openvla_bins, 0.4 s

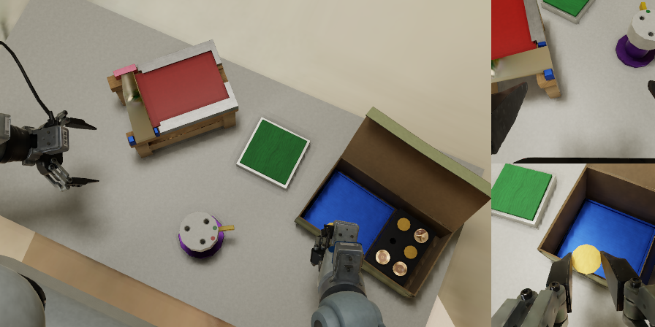R 168 129 1210, 6 -37 93, 99 11 -2, 27. L -279 -16 1185, 71 10 70, 10 97 -24, 101. Camera 1380, 0 -24 -97

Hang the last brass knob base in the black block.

213 137 147 129 140 184 0 128 128 128 128 128 128 255
